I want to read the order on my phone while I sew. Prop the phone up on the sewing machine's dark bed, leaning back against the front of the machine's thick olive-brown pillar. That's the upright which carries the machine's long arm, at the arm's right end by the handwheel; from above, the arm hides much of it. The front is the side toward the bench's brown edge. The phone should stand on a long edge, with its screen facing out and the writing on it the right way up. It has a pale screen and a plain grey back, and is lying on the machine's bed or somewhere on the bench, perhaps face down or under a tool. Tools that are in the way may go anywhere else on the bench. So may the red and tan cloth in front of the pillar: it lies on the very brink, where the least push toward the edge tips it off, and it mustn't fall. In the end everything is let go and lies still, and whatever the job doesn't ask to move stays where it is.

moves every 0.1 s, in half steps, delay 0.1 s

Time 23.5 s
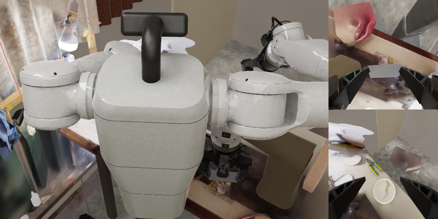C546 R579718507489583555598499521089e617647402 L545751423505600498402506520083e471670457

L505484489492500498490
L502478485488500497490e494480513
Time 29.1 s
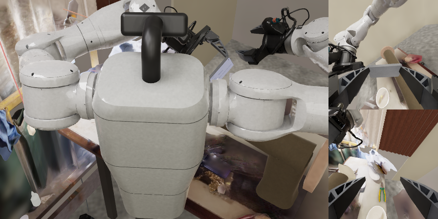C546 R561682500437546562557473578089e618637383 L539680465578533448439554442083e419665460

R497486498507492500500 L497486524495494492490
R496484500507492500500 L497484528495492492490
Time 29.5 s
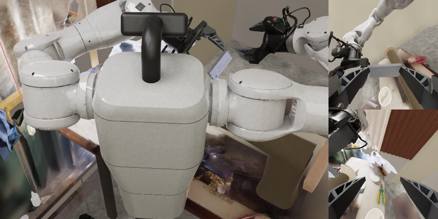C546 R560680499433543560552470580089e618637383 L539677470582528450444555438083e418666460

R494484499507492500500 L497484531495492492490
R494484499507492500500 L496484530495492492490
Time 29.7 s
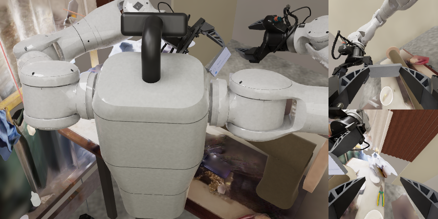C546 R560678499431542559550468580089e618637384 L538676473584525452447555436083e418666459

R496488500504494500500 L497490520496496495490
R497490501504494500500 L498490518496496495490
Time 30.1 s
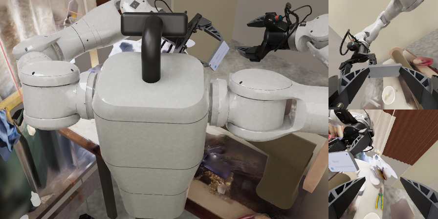C546 R559676498428540557546465582089e618638384 L538674477586521455451555432083e418667459

R492482498506492501500 L496484530495492492490
R492484498506492501500 L496486530495492492490
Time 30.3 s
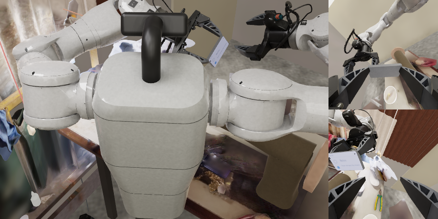C546 R558675498427539556544464582089e618638384 L538673480588518457454555430083e418667459

R494482499507492500500 L497484528495492492490
R494484499507490500500 L497484528495492492490
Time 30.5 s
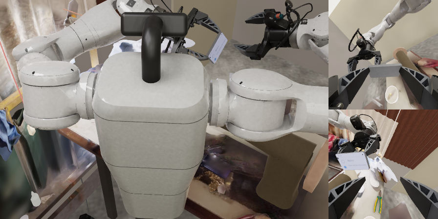C546 R557673497425537555541462583089e618638385 L537671483590516459457555428083e418667459

R497490501504494500500 L497488520498494496490
R497490501504494500500 L497488520498494496490
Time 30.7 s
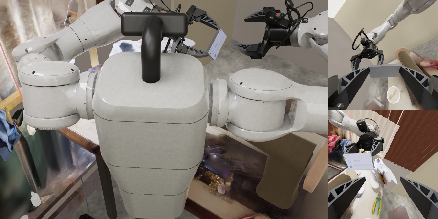C546 R557672497424536553539461583089e618638385 L537671485591514460460554426083e418667459

R494486499507492500500 L495486523495494492490
R494484499507492500500 L495484527496494491490
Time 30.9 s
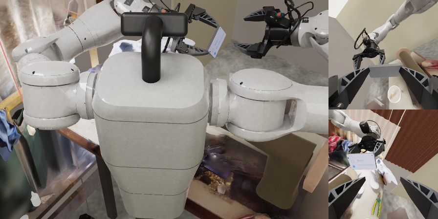C546 R556671497422535552537459583089e618638386 L537669487592512462462554425083e418668459

R494486499504492500500 L496488526497494493490
R494486499504494500500 L498486522497494493490
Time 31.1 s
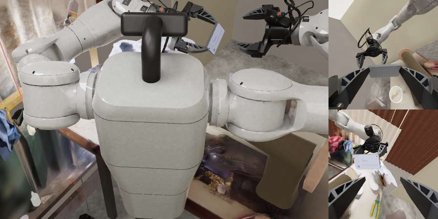C546 R556670497421534550534457584089e618638386 L536669489593509464465554423083e418668459

R494486499506494501500 L499486521497494493490
R494488499506494501500 L497488520496494495490
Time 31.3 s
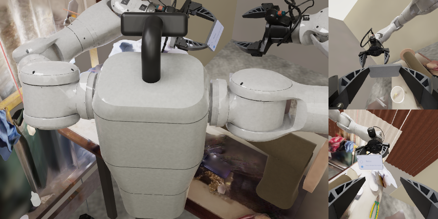C546 R555669496419533549533456584089e618639386 L536668491594507466467554422083e418668458

R496490500504494500500 L498488518496496495490
R496490500503494499500 L498490515498496496490
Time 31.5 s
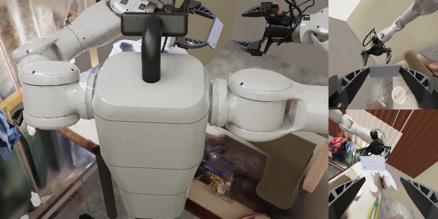C546 R554668496418532548531455584089e618639387 L536667493594506467469553421083e418668458

R497492501 L499492509
R497490501504496500500 L499492509498498496490
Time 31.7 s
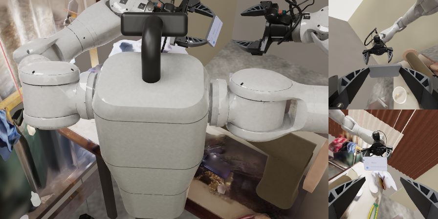C546 R554667496418532547530454584089e618639387 L536666494595505468470553420083e418668459

R497490498504496500500 L498492511499496495490
R497490498504496500500 L498492511
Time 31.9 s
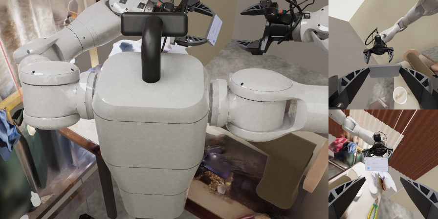C546 R554666496417531546529453583089e618639388 L536666495595503469472552420083e418669458

R496490500504494500500 L498492511499498497490
R497490501504494500500 L498492511498498496490
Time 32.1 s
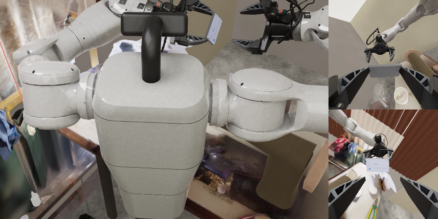C546 R554666496416531545527452583089e618639388 L535666496595503470473552419083e418669458

R497490501 L499490509
R496490500503496499500 L498492508499498497490
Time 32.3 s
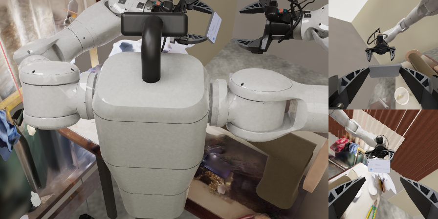C546 R553665496416530544526451583089e618639389 L535665497595502470474552419083e418669458

R497490498504496500500 L498490508499496497490
R496490500504496500500 L498490511
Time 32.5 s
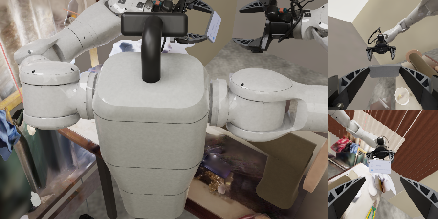C546 R553664495415529543525450583089e618639389 L535665498596501471475552418083e418669458

R498492499502496501500 L498492511498498496490
R496490500504494500500 L498492511
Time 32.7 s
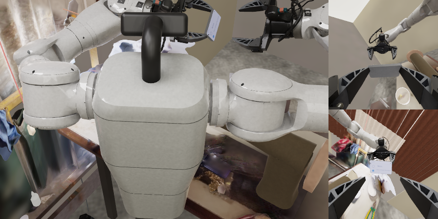C546 R552664495414529542524450583089e618639389 L535664499596500472476551418083e418669458

R496490500504494500500 L499492509499498497490
R497492501 L499492506499498497490
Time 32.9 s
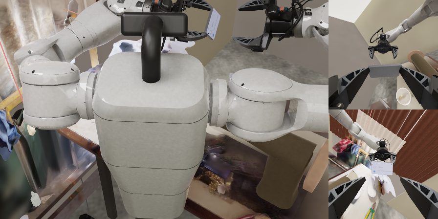C546 R552663495413528541522448583089e618640390 L535664500596500473477551417083e419669458

R499494502 L500492504
L499494502
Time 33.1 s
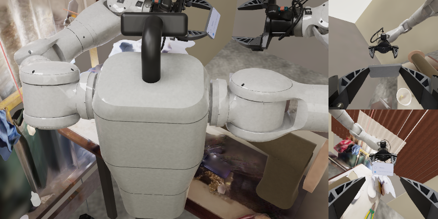C546 R552662495413528540522448583089e618640390 L535664500596499473477551417083e419669458

L499496502
L499496502
L499496502
hold
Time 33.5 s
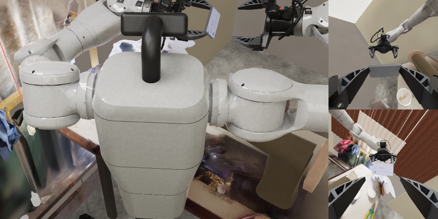C546 R552662495413528540522448583089e618640390 L535663500596499473478551417083e419669458

hold
hold
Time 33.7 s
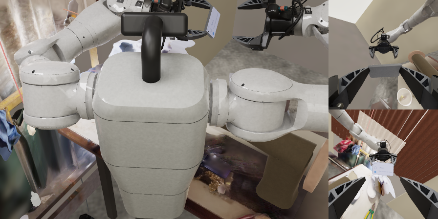C546 R552662495413528540522448583089e618640390 L535663500596499473478551417083e419669458

R488500504497506489500
R476502509493512477500
R466496505493514473500
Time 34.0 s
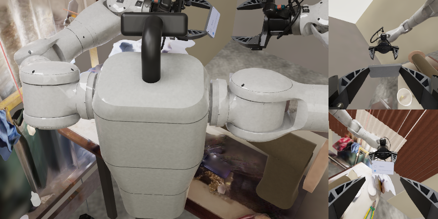C546 R550663496418537544522449583089e618640390 L535663500596499473478551417083e419669458

R465494507495514474500
R463496508495512474500
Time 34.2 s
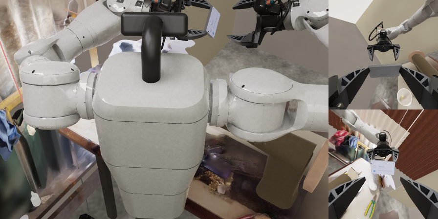C546 R547663497425546547522450584089e618640392 L535663500596498473478551417083e419669458

R463498508493512473500
R466500510497506482500
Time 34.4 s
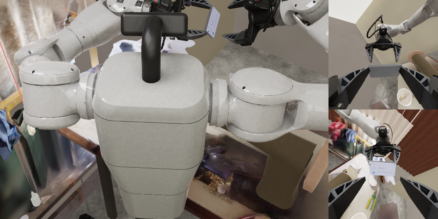C546 R545664499433555550521450584089e618640395 L535663500596498473478551417083e419669458

R468504511501502491500
R483508508
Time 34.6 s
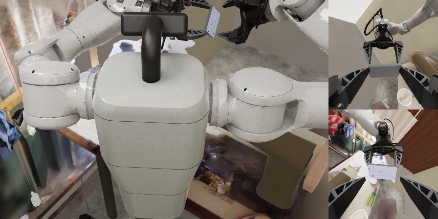C546 R542664500436558550521450584089e618641398 L535663500596498473478551417083e419669458

R486506503
R489510507
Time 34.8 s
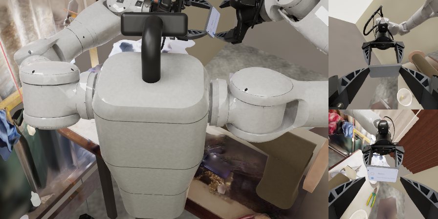C546 R540664500436558550520449584089e618641399 L535663500596498473478551417083e419669458

R490510505
R492510505
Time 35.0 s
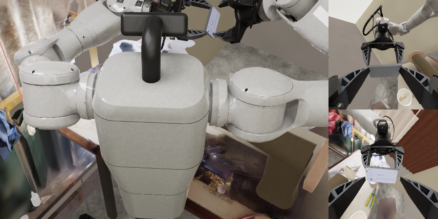C546 R539665501436558550520449584089e618641400 L535663500596498473478551417083e419669458

R495508504
R495510504
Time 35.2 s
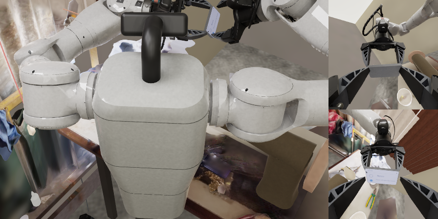C546 R538665501436558550520449584089e618642401 L535663500596498473478551417083e419669458

R495510504
R495510504
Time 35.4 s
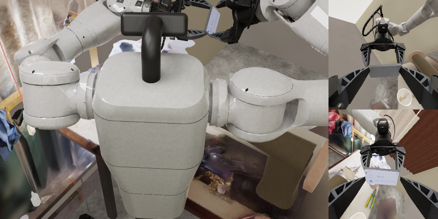C546 R538665502436558550520449584089e618642402 L535663500596498473478551417083e419669458

R495510504
R495510504
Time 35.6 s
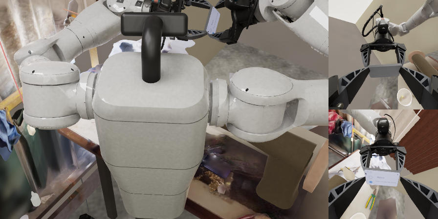C546 R537666502436558550520449584089e617642402 L535663500596498473478551417083e419669458

R494510506
R496510507
